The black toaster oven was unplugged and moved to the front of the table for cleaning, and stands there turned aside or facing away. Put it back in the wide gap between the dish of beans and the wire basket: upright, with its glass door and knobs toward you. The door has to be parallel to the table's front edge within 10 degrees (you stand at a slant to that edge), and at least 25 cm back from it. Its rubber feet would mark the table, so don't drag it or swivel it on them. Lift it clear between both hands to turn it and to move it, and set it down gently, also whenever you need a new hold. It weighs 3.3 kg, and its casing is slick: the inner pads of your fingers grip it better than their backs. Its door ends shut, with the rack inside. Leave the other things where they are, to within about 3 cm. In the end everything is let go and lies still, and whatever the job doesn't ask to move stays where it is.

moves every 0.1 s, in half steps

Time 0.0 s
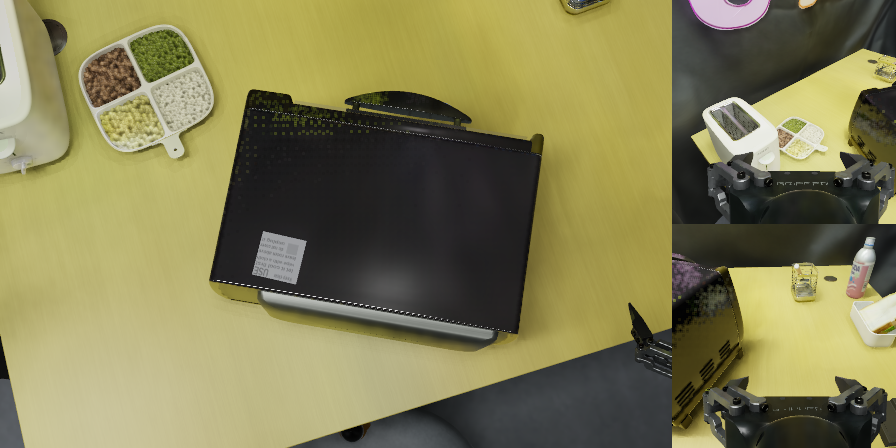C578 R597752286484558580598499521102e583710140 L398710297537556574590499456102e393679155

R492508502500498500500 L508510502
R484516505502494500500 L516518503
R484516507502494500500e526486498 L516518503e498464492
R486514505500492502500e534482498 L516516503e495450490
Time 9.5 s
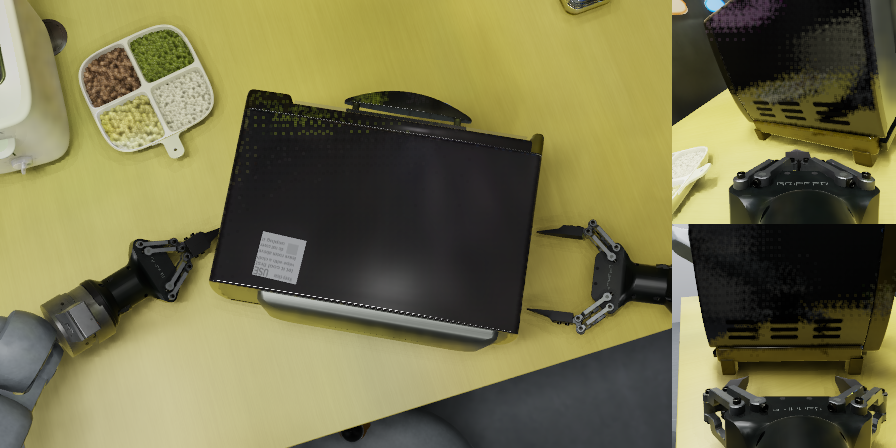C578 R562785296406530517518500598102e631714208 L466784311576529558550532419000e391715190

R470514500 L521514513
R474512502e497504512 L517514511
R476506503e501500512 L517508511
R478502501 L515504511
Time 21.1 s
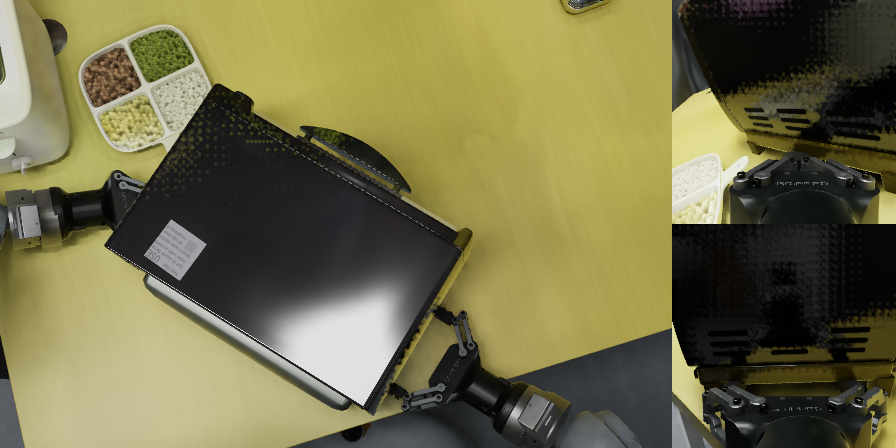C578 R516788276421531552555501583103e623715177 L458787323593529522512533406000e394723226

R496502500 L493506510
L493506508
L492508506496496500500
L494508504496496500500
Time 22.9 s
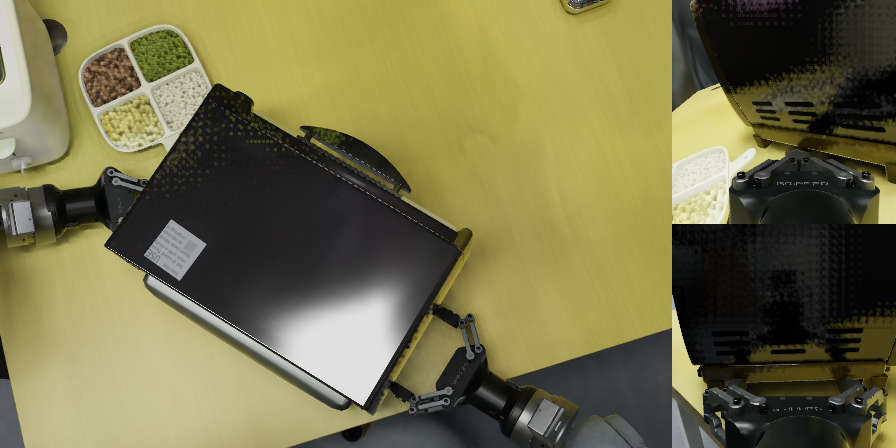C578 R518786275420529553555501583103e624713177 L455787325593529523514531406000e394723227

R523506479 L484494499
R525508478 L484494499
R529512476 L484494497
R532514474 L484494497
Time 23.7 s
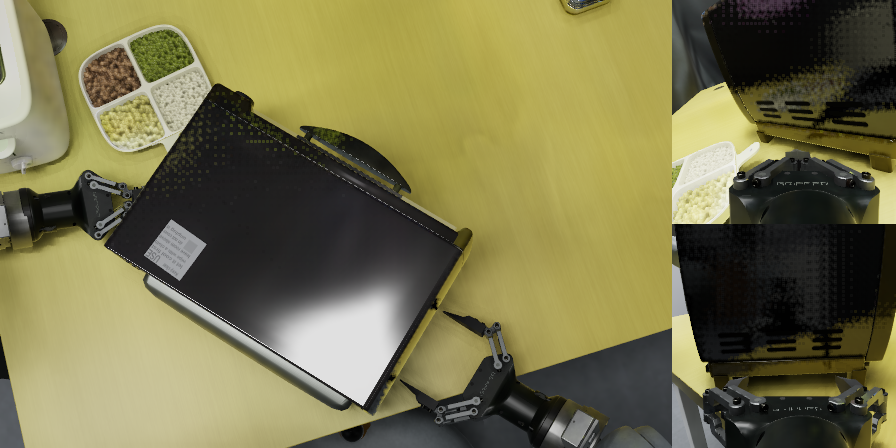C578 R526783273419527553555502583103e629706176 L448784323593529524514531406000e390719225

R528518506500498494500 L485488487
R528518504498498494500 L483488487500498500500
R530516506498498494500 L481486485
R535516510498498494500 L477484485
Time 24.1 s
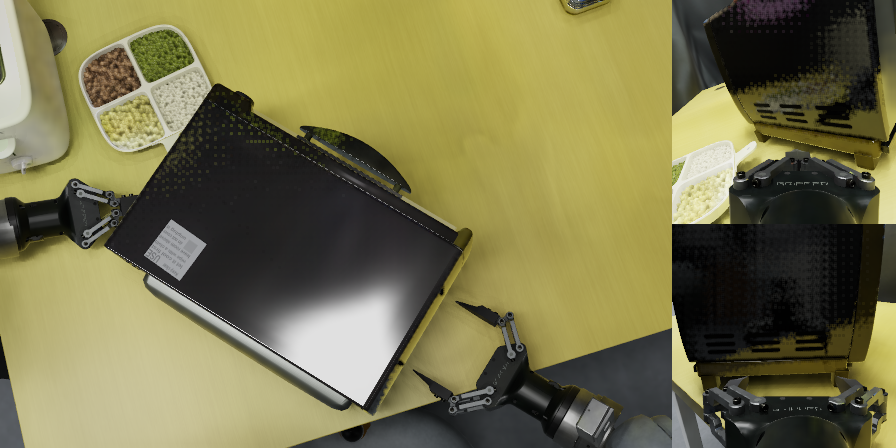C578 R530782276419527553555502583103e631705178 L445782320593529524515531406000e388717222

R535516510498498494500 L477482487500498500500
R535516510500498494500e504496502 L479484485
R531516508500498494500e502498500 L483488487498498500500
R531518508498500494500 L483486487498496498500
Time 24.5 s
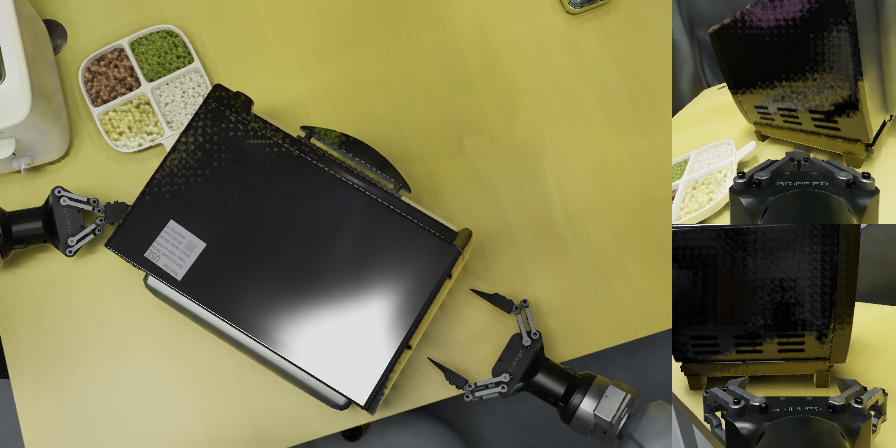C578 R535780279419527553555501584103e632704179 L441780317592529526517530406000e385714219

R531518508498498494500 L481486485498492498500
R533516512498498494500 L481486483498492500500
R533516512500498494500 L483484483498494500500
R533516510500498494500 L483484485498494500500
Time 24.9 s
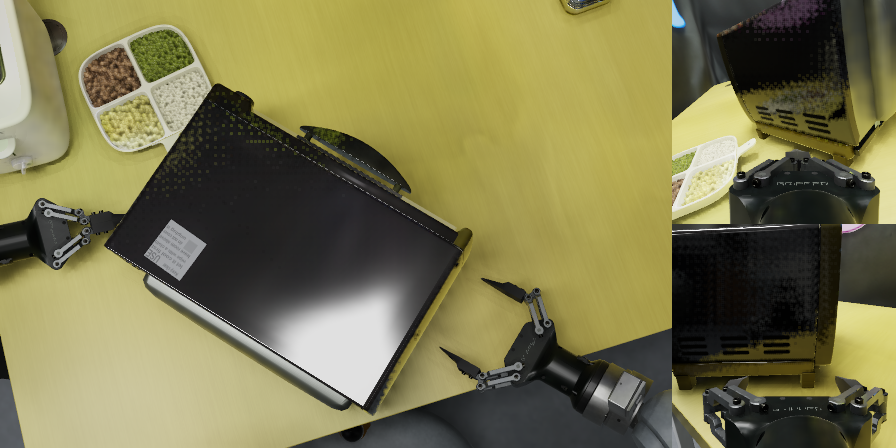C578 R539779283419526552554501584103e633704181 L436778313591529530522528407000e382710213

R535516512498498494500 L481486483498494498500
R535514514498498494500 L483484483498494498500e496492468
R526518506498498494500 L489490491e503502476
R524520507500496494478 L495490490500494498500
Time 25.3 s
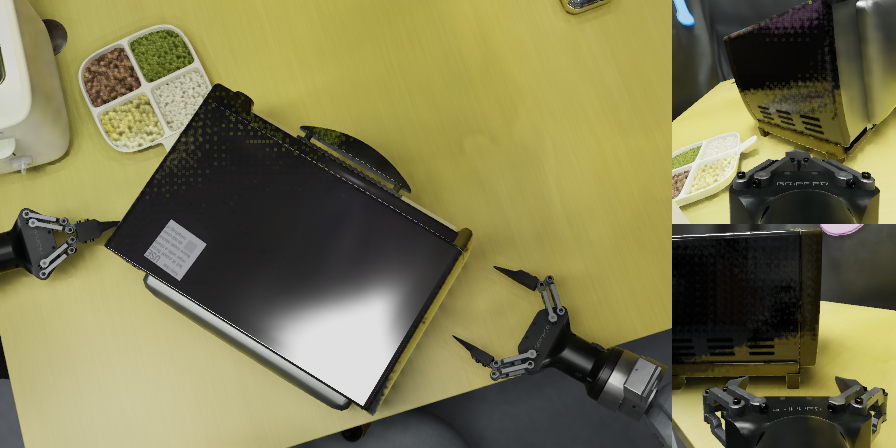C578 R542778286418526551553500585100e634703183 L433776311589529534527526407000e381707208

R527518508500496494478 L495492486498492498500
R531516516500496494484 L491492483496492498500
R531514516500494494495 L489486487496492498500
R533514518500496492500 L489488485496492498500e508502461
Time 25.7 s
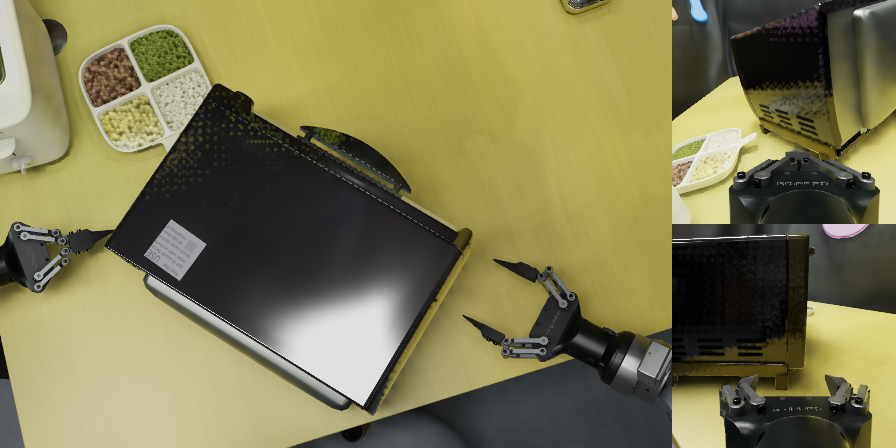C578 R546777290417526549550499586081e635704186 L430775307587530539533523408000e380705202

R533516516500496492500 L489488483498492498500e514508459
R533516516500494494500 L491488485498490498500
R527518510498496494500 L495492490
R523518513500494494462 L499492490498494498500
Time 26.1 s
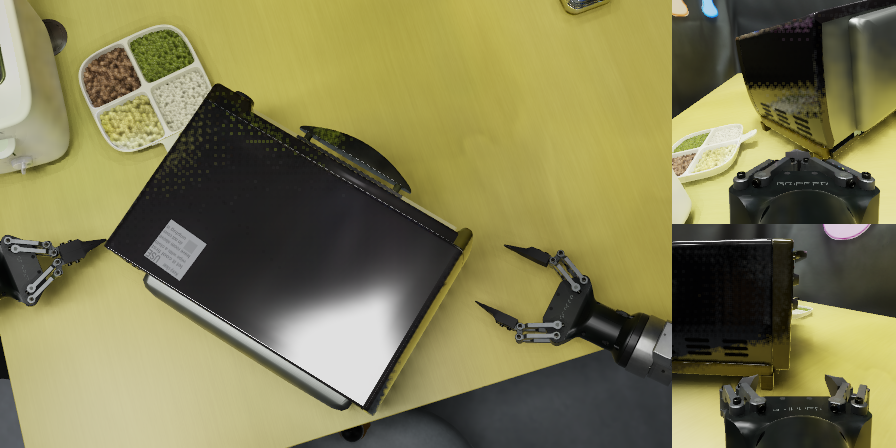C578 R549776294415526546547497588075e635705189 L428773304585530543538521410000e381705195

R519516513500490494462e493518516 L495492486498490498500e518508461
R523516523502490494473e491522523 L495492480496488496500e523512452
R524516525504490492491 L497490480496488496500
R524516525504488492500 L495488482498488496500
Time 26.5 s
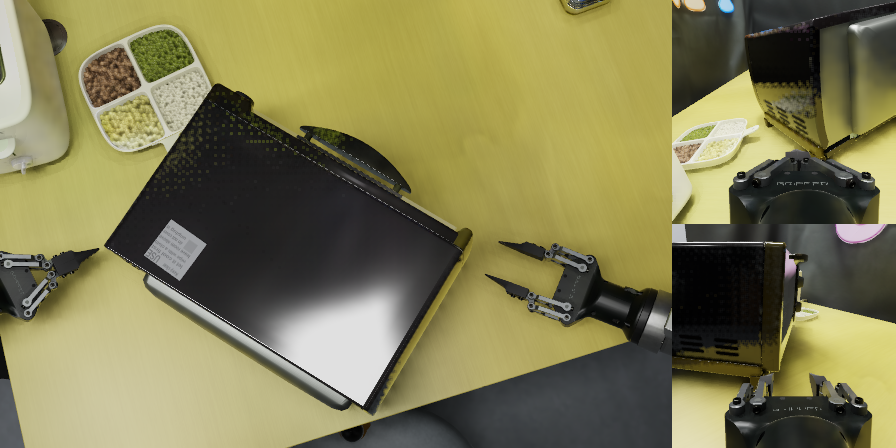C578 R551774298412526540540494592043e634709194 L427772301582530549546517413000e384705187

R519518515500490494500 L497492484498492498500
R513520517500490494474 L499494480496490496514
R507520516502486494474 L501492478496486496506e531506448
R507518520504484494482 L502496472494484496500e538508440
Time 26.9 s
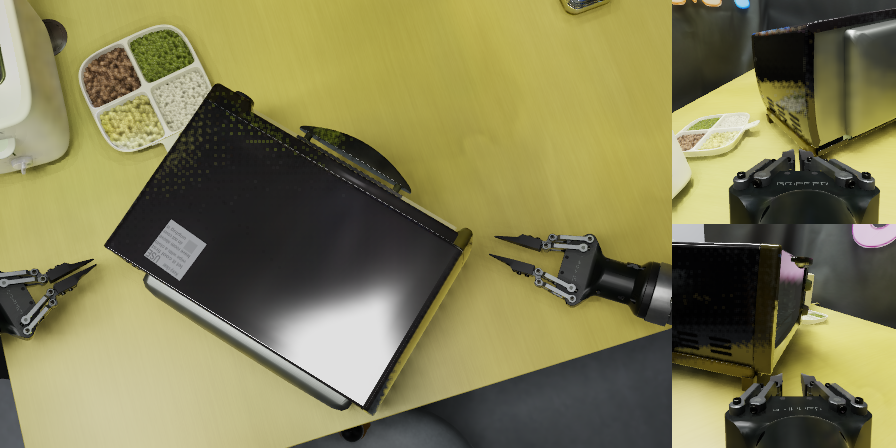C578 R551773302409525532530490595020e632712201 L426772296578531555554513417005e388704178

R509520519504486492495 L502490474496484494500
R505522518504486492488 L505490476498484496514
R499522514502486494489 L508496473496486496515
R499522514502486494494 L512498473496486496511
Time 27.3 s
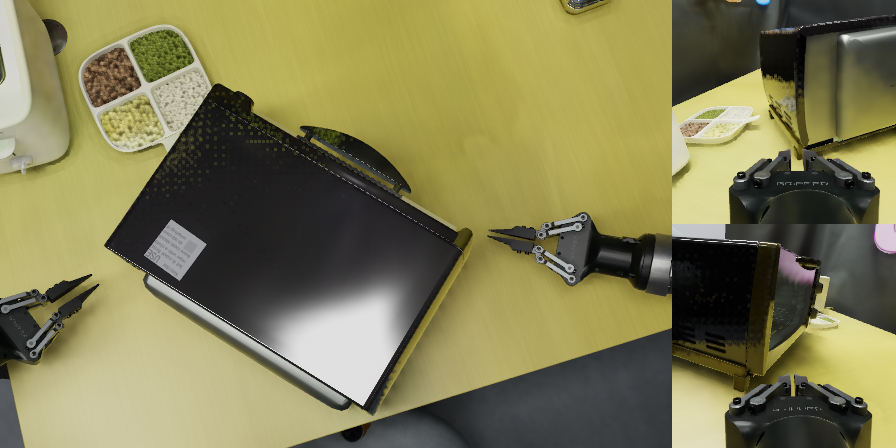C578 R549773306406526523519485597004e629717209 L426772291572531563563508423015e393702168

R499522512502486494500 L513498475498486496500
R503522510502490494500e484518529 L513498477498490496500
R500524508500492494496 L513498483498490496535
R498522506500492494500 L517500483500490496535
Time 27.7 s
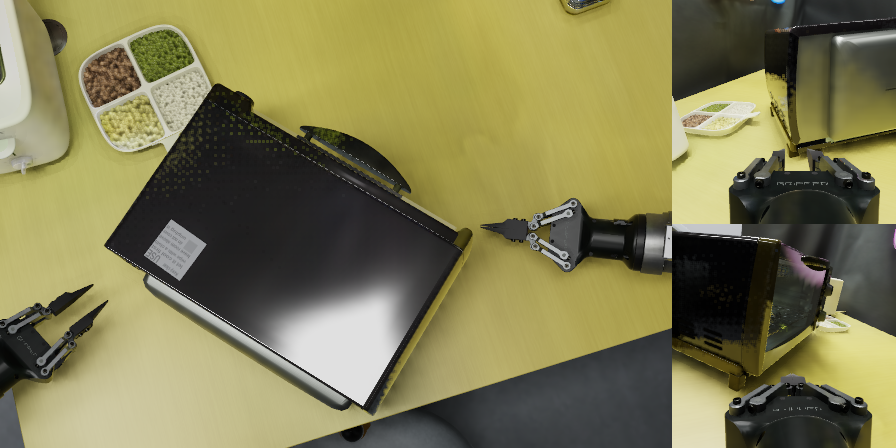C578 R547774309405526516511482598000e626720215 L428772286567531568570505429036e399701161

R496522506502490494500 L523502479500490496525
R496524504502490496500 L523502479498490498507
R496524506500490496500 L523502479498490498500
R498524506500490494500e498496536 L523502481500490496500
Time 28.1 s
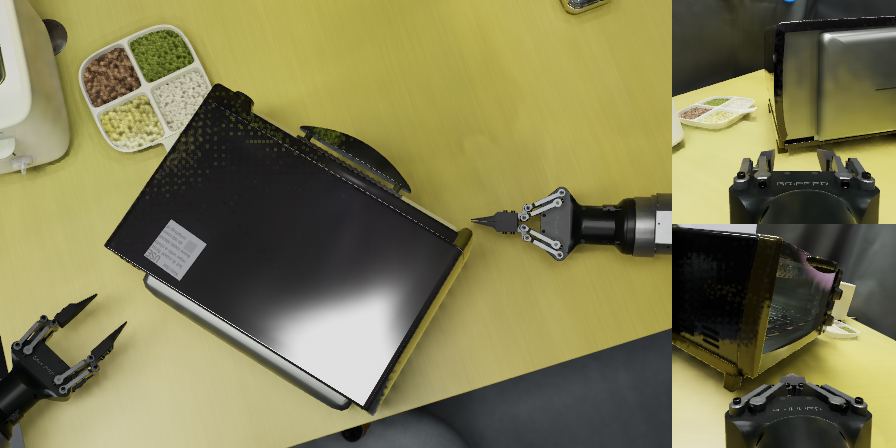C578 R543774310404526509503479598000e623722221 L432774282562531572575503434051e405699155

R500524504500494494500e504490530 L517500485500494496500
R500526502498494494500 L519502487500496498532
R498526502498492494500 L523504489500494498532
R492522504500492494500 L529504486500494498523
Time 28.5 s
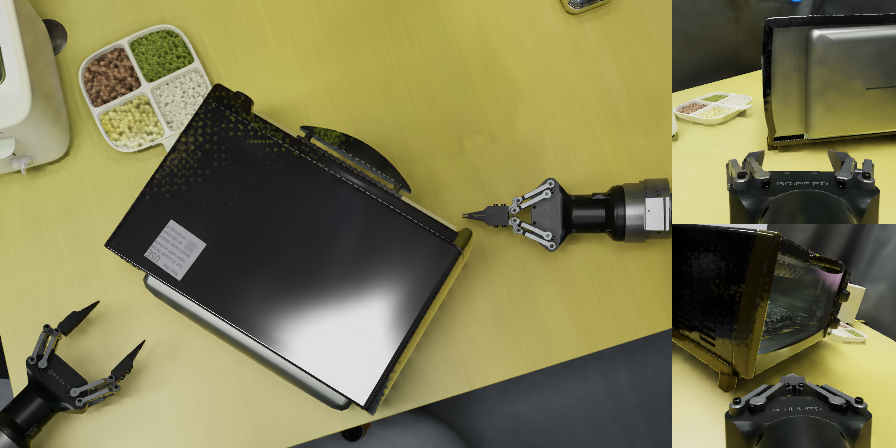C578 R541774312404526504498477597000e622721227 L435775279559531574578502437080e410699151

R492524504502492494500 L527504486500494498506
R492526502500490494500e494494534 L527502486502494498500
R492526504500490494500e496490538 L527504486500494498500
R494526504500492494500 L525504486500494498500
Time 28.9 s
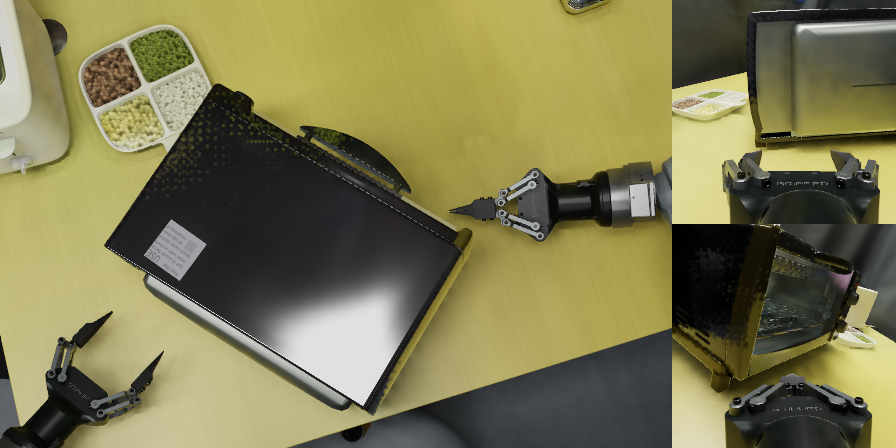C578 R537775314404527498491474596000e620721234 L440777276556530577581501441083e415698147

R500522500498496496500 L518500493
R498524500498496496500 L518502495502498498516
R492526502500494494500 L522502495502496500516
R484526503500492494500e490492535 L530504492500496498512
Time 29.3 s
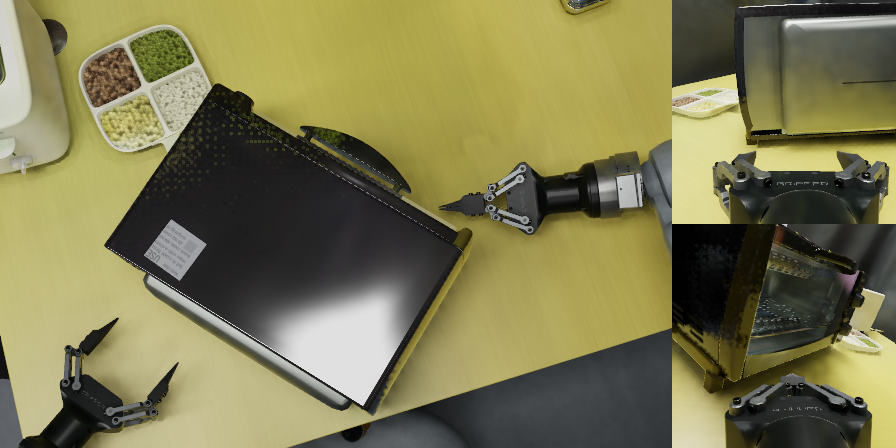C578 R533775315404527494486473595000e617722238 L444778274555530578582501443097e419698145

R484526503500490494500e492488539 L532502492e505492492
R486528505500492494500 L528504492502496500500e502490494
R486526505500492494500 L529506490
R488528503500492494500 L530504492500496498500
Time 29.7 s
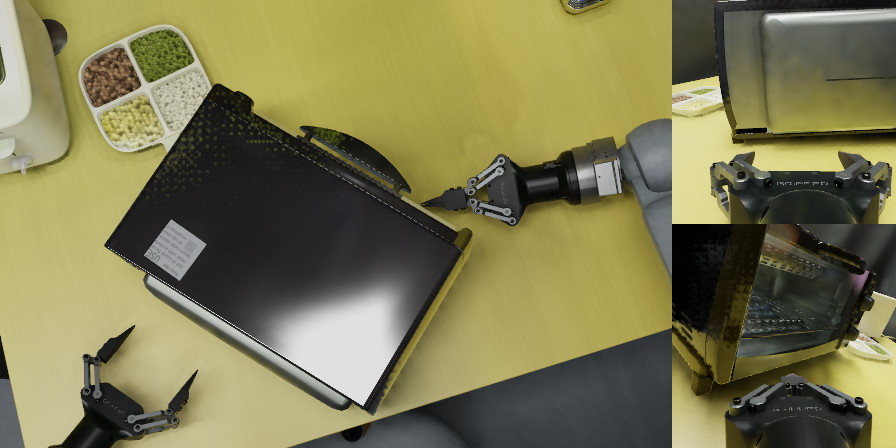C578 R528777316404527488480470593000e615721245 L450780272553530580583501444099e420697143

R496524502500496494500 L518500497
R496526500498498494500e497490520 L520500497e490492501
R490526503498498494500e495490524 L524504497e488492501
R488528503500496494500 L532504494
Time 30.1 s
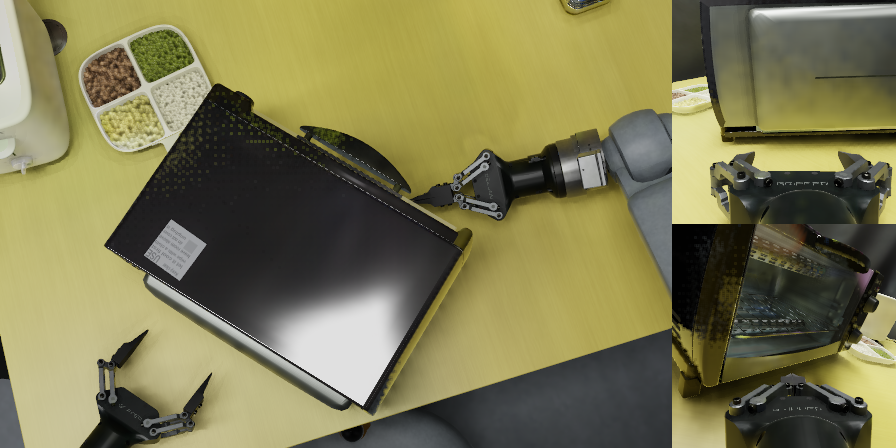C578 R524777317405527486478470593000e613720248 L453781271552530580584500446099e421696143

R486528503500496494500 L530504496502498500500
R484528503498496494500 L530504496
R484526503498496494500 L530502498e492496500
R488528503498496494500 L526500500502498498500e480494505
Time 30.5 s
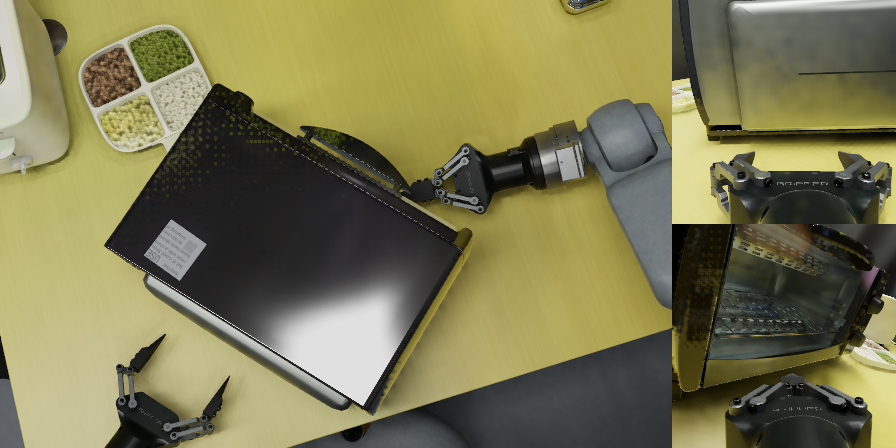C578 R518778319405527483474468591000e608721253 L459782270550529581585501447099e422696142

R496526500 L520500497
R498526500e499490514 L520502497
R496526500e499490514 L518502499
R498528498500500494500 L520500501e488498505
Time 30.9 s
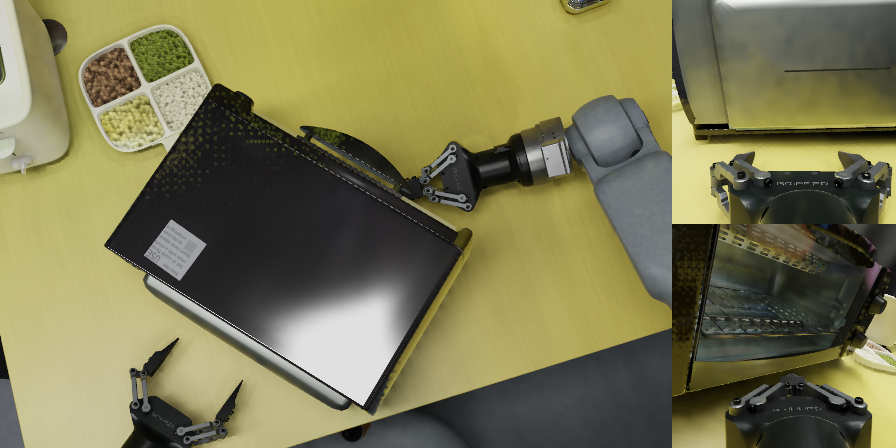C578 R514779319405527482474469591000e607720255 L463783269551530581585500447099e422696142

R498526500 L518500503e482498507
R498526500498500494500 L518500501
R500526500498500494500 L516500501
R502524500498500494500 L512498503502498500500
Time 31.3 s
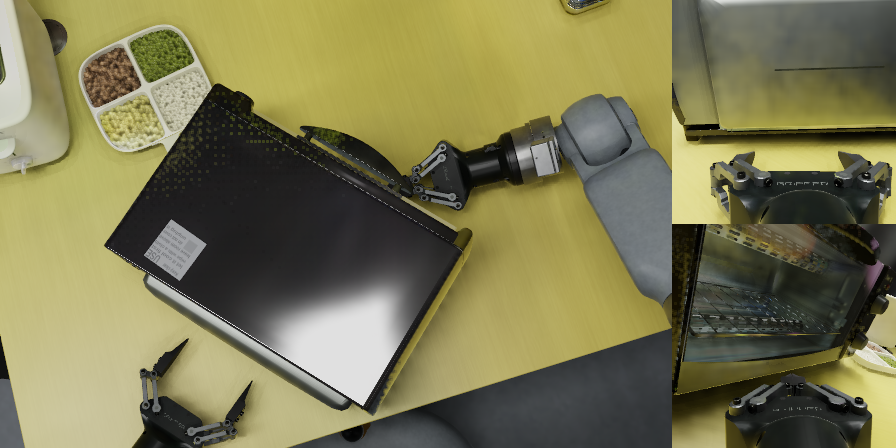C578 R511780320406527482473468591000e604720257 L466784269551530581585501447099e420696143

R504524500498500494500 L512498501e488498505
R504524500498500494500 L512498503e480498507
R504524500498500494500 L512500499
R506524500498500494500 L508498502
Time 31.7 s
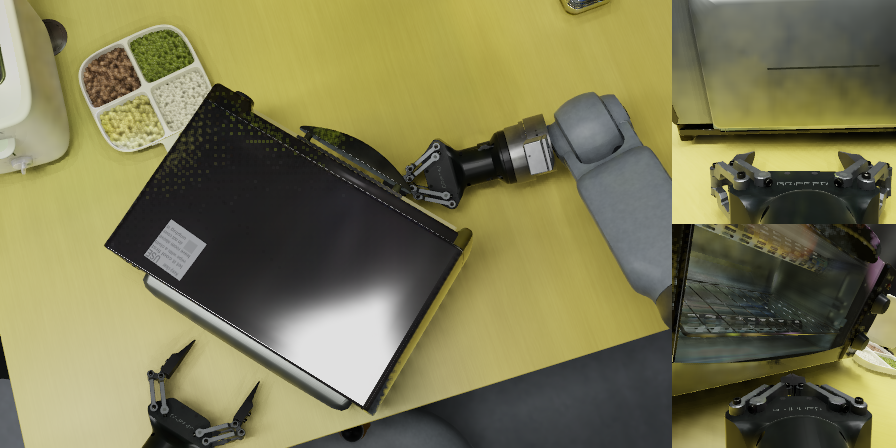C578 R509780320406527481473468591000e603721258 L468785269550529581585501447099e419696144

R506524500498500494500 L506498504
R506524500498500494500e502492508 L510498503
R506524498498500494500e502492508 L510500503e490500505
R508526498498502492500 L510498503e486500507
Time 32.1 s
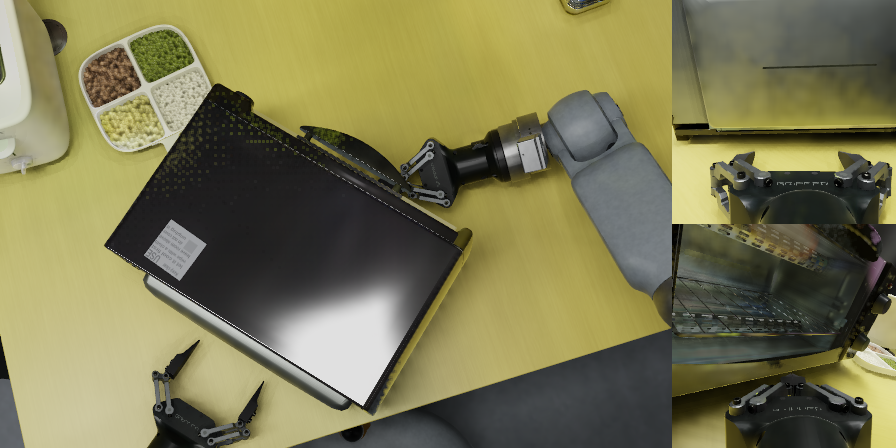C578 R508781321406527481472468591000e602720259 L469785269550529582585501448099e418696144

R506526500498502494500 L512498501
R504524498 L512498501
R504526498498500494500 L510498503
R506524498498500494500 L508498505
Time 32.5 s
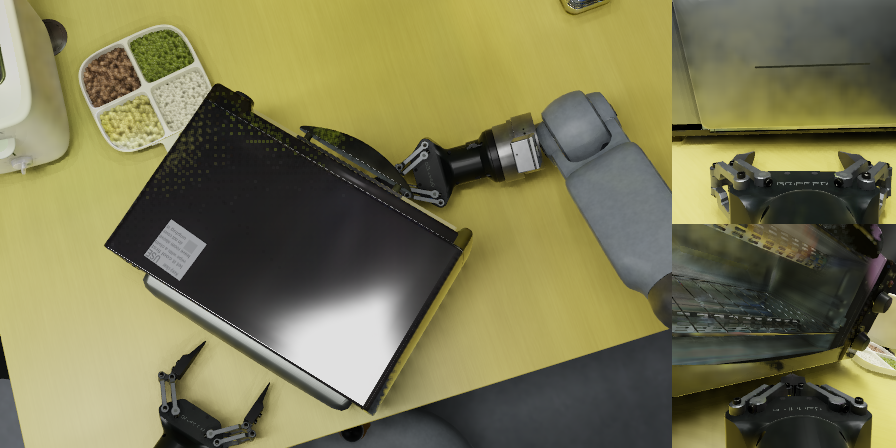C578 R506781321406527481472468591000e601720260 L471785268550529581585501447099e418697144

R510522499498502494500 L506498504
R512522497498502494500 L502498504e492500504
R514522495498500494500 L500498504e490498505
R516524495498500494500 L500496502
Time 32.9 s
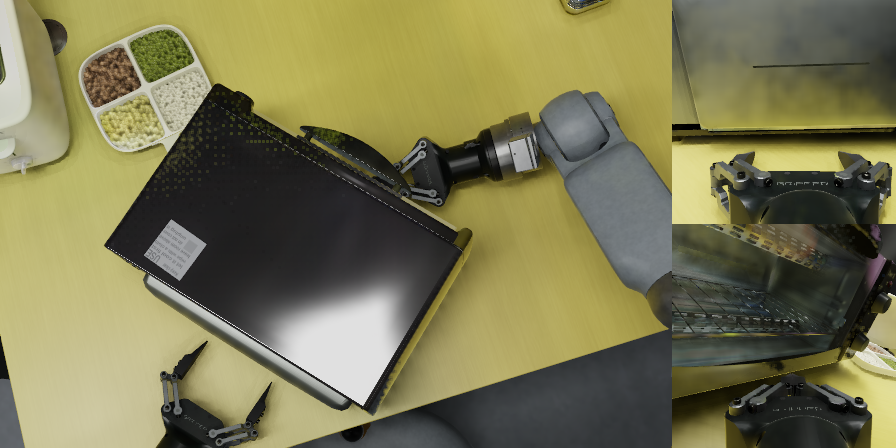C578 R505781321406527481473468591000e601720260 L472785269550529582585501448099e417697145

R516524497498500494500 L500496504
R514522497498500494500
R510516497
R506508498
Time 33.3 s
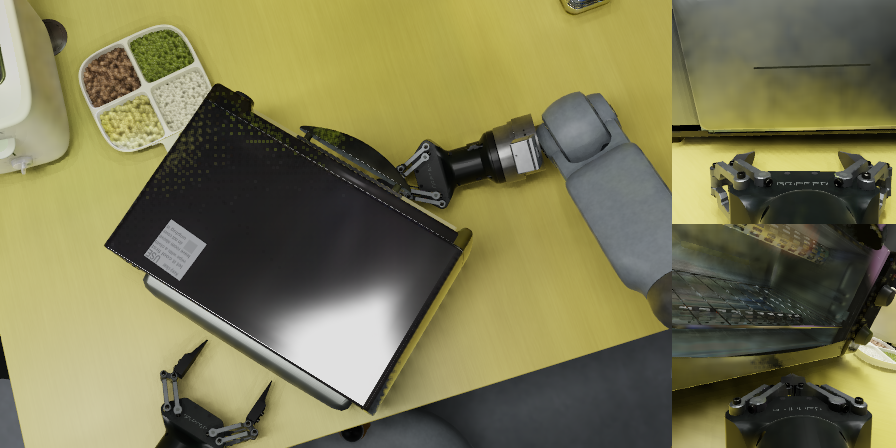C578 R507783321406529481472469591000e601720260 L472785269550529582585501448099e417697145

R504506500
R502504500
hold
hold
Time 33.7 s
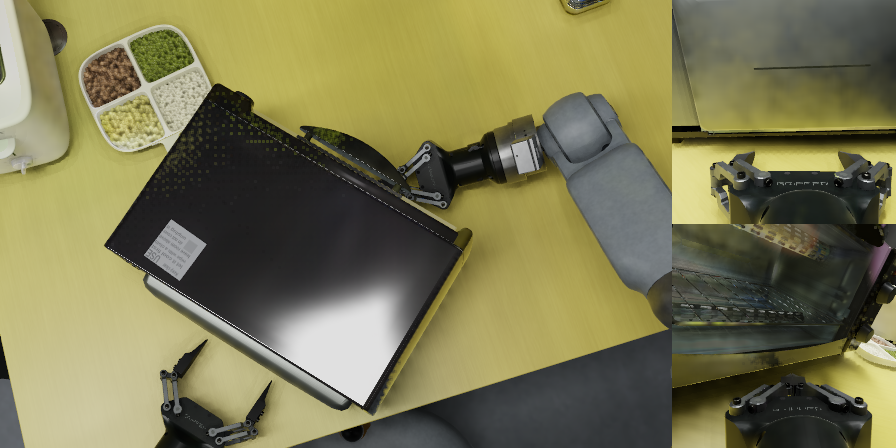C578 R507784321406529481472469591000e601720260 L472785269550529582585501448099e417697145

hold
R492504498 L504504506
R484508495 L507506512
R478510493 L507508516
R477512491 L507510514
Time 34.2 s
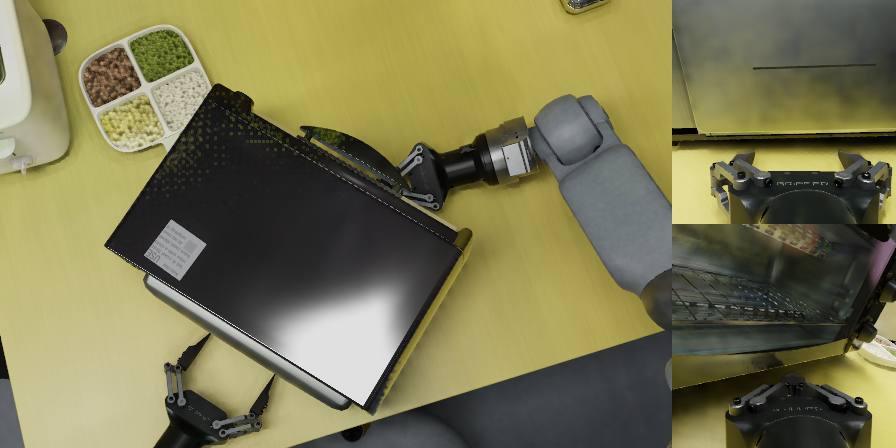C578 R504785320406530481472469591000e600721260 L473786272550529582585501447099e417699146

R477512491 L507510514
R486508495 L504508508
R488506495 L504506508e493506508
R486504497 L506504508e491506509
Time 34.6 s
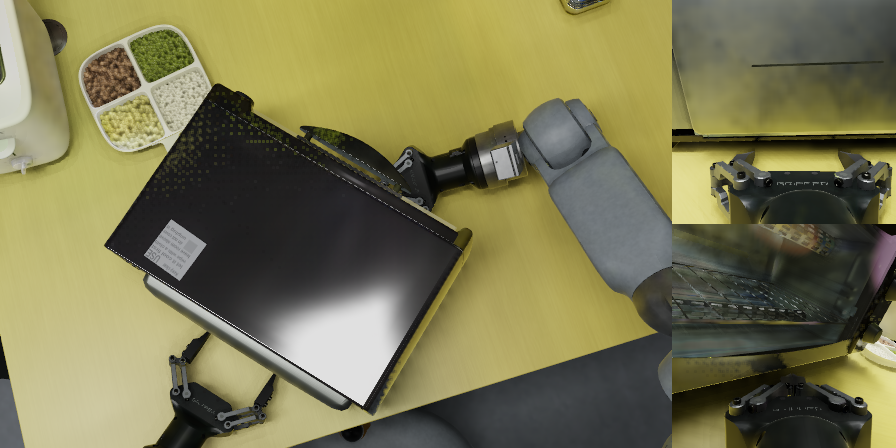C578 R502786320406530481472469591000e598722260 L474786274550528582585501448099e417701147

R482502495 L507502510
R482500495 L506502508
R486500495 L507500510
R490500495 L504500506
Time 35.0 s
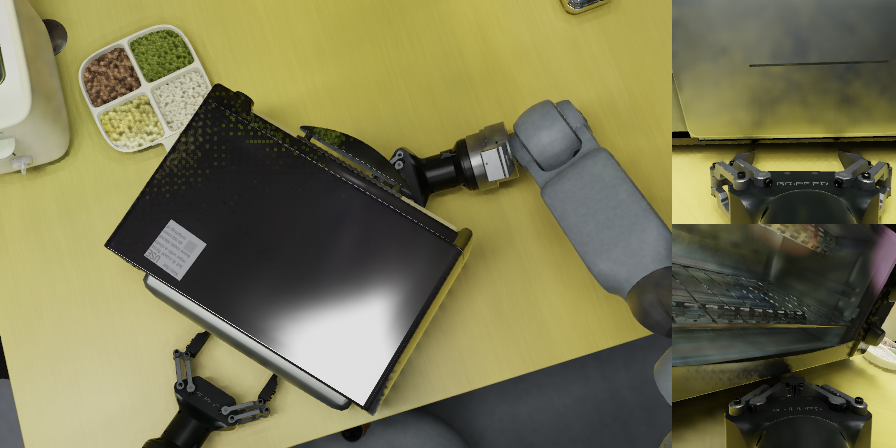C578 R499787319406530481472469591000e597722260 L475787276550529582585501447099e416703149

R490500495 L504500506
R490502495 L504502504
R488502495 L504500506
R488500497e493512490 L504502506e492502506
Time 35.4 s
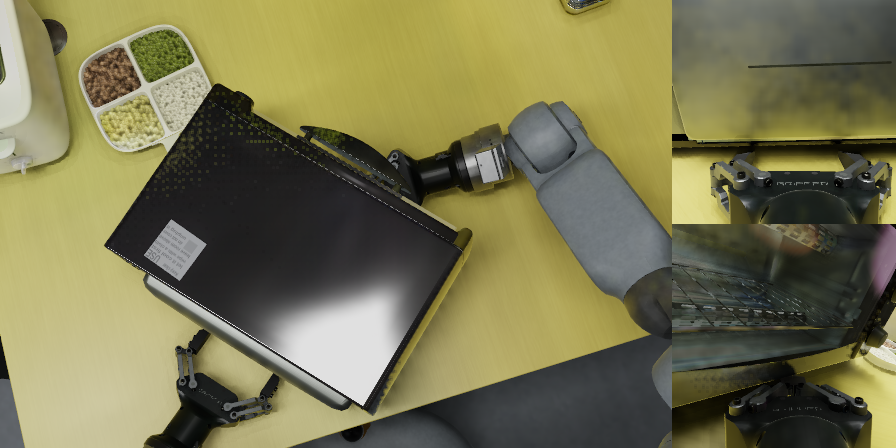C578 R497787318407530481471469591000e597723260 L476787277550529582585501448099e416704149

R488500497e493512490 L504500506e492504506
R488496497 L504500506
R494498498 L504500504
R494496498 L502496504
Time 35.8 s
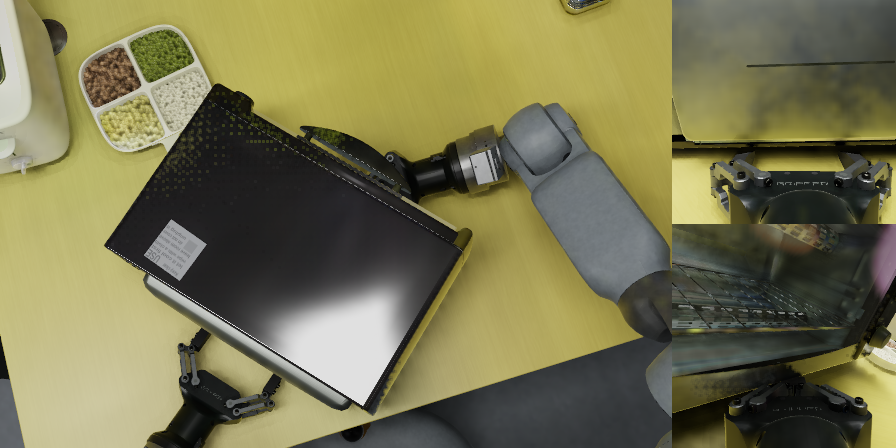C578 R496787318407530481471469591000e596724259 L477787278550529582585501448099e416704150

R494494496 L502492504
R494492494 L502488504
R494490494 L502486504
R492488493 L502482506
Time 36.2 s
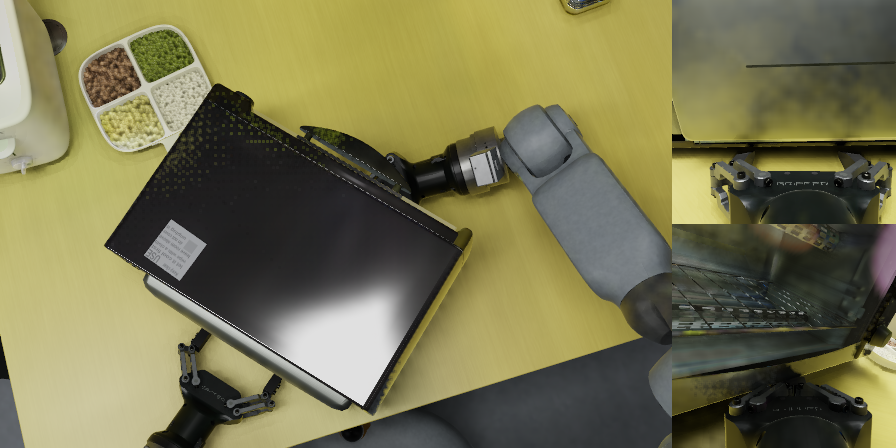C578 R496787318407531481472470591000e596724258 L477787277550530581585500448099e416704150

R489486491 L502478508
R490486493 L502480508
R490486495 L503480510
R488486497 L503480510
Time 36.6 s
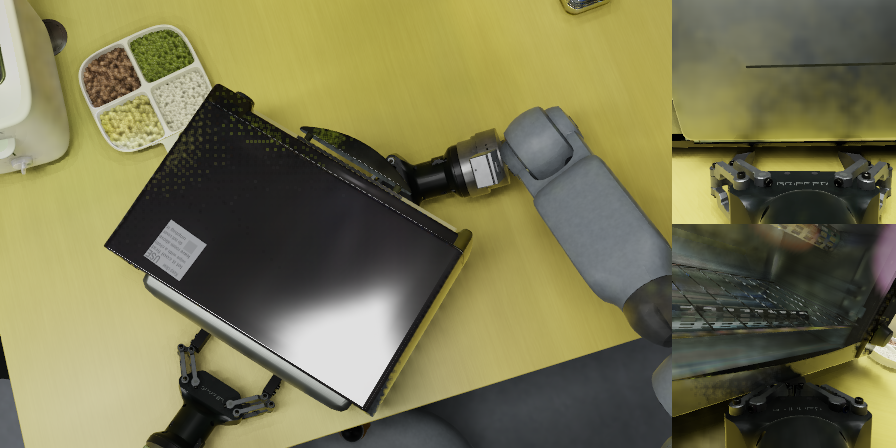C578 R496787317407531481472470591000e597724258 L477787277550531581585500448099e415703150

R488486497 L503480510
R488486495 L503480510
R488486495 L503480510
R488486497 L503480510
R490486499 L504482508
R490486499 L506484508
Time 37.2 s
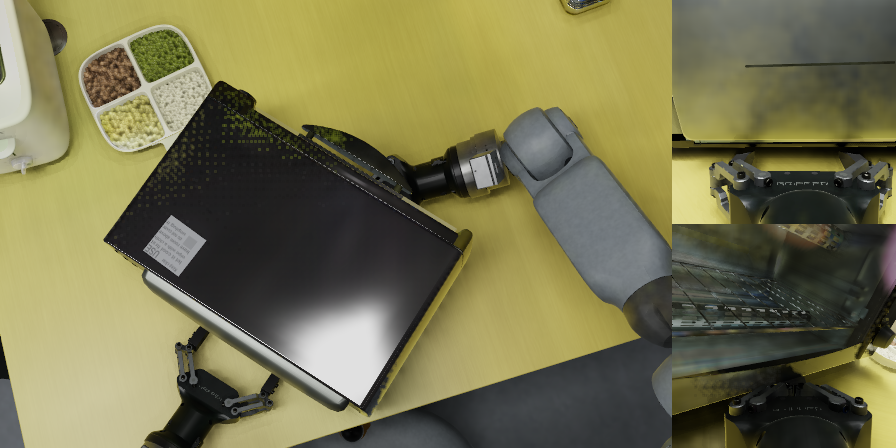C578 R496787317407531481472470591000e597724258 L476786278549530581585501448100e415703150

R490486499 L506490504
R490486499 L506492502
R490486499 L506492502
R490486499 L506492502
R490486499 L506492502
R490486499 L506492502
R490486499 L506492502
R490486499 L506494502
R490486499 L506494502
R490486499 L506494502
R490486499 L506494502
R490476499 L506486502
R490468499 L506480502
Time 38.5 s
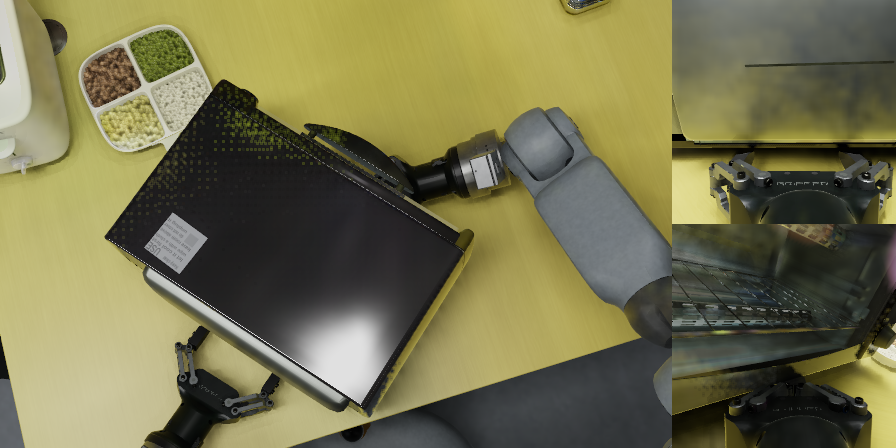C578 R497787316407532481471471591000e598724257 L476785278550530582585501448100e415703149

R488468501 L506484504
R482470503502500506500 L504492504
R480470505502500508500 L504498502
R480470505502500508500 L504498500
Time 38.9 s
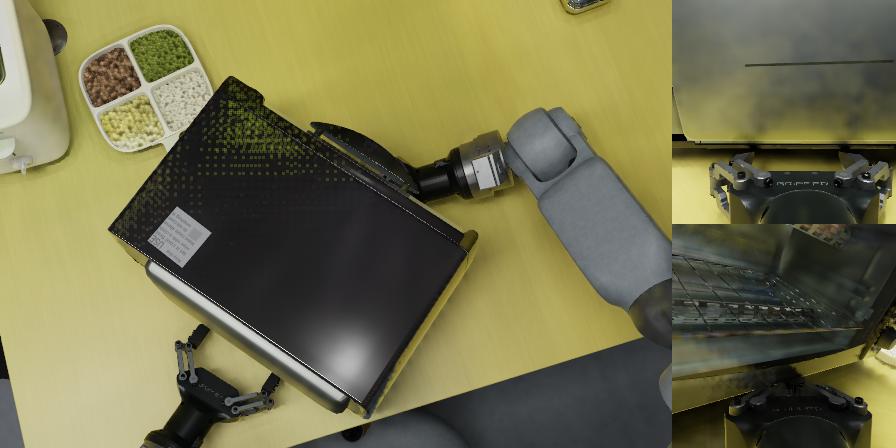C578 R497788316408533481471472591000e599724257 L476784278550529582585501448100e415702149

R480470505502500508500 L504496500
R480470505502500508500 L504496502
R480470505502500508500 L504496502
R480470505502500508500 L504498500
R480470505502500508500 L504498500
R480470505502500508500 L504498502
R480470505502500508500 L504498502
R480470505502500508500 L504498500
R480470505502500508500 L504498500
R480466505502500508500 L504496502
R480462505502500508500 L504496502
R478458505505500510500 L504496502
R478456505505500510500 L504496502
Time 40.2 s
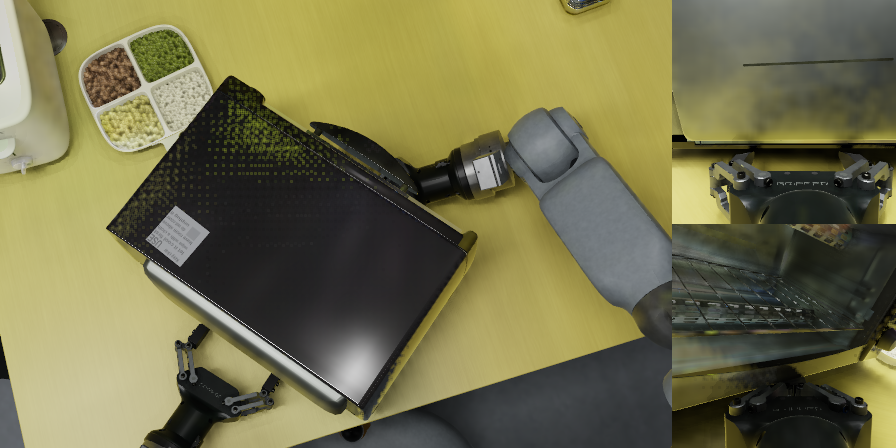C578 R498787315408533481471472591000e600723257 L476783278550529582585501448100e415702149

R482454507503502510500 L506496504
R487454509503504510500 L508496505500504500500
R495452512505506510500 L513494509500506500500
R503452516507508510500 L517494515502510498500
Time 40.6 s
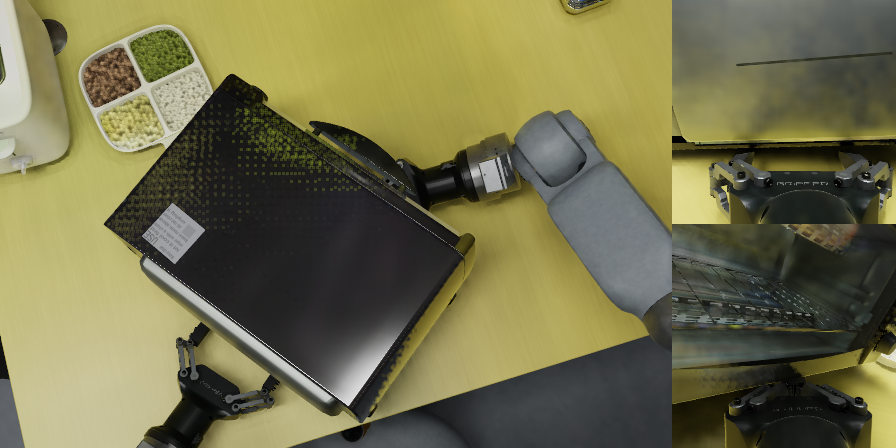C578 R499784315407533483473472592000e603723254 L477784279552530580584500446100e414703150

R505456518509508509500 L519492517502510498500
R505462516511508509500e512510473 L517496515502510500500
R501462514511506509500e508512473 L517500509500510500500
R499462512509506509500 L513500509500508500500
